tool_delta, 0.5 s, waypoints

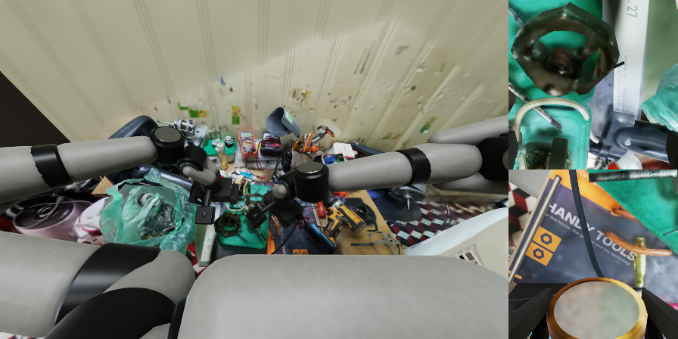R 85 474 242, 5 100 -8, -52 9 85, 52. L -116 444 281, -1 100 2, -100 -1 2, 89. Base. Camera 631, 0 72 70, 100 0 0

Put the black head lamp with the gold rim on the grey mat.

R511464552499500501459 B500500500
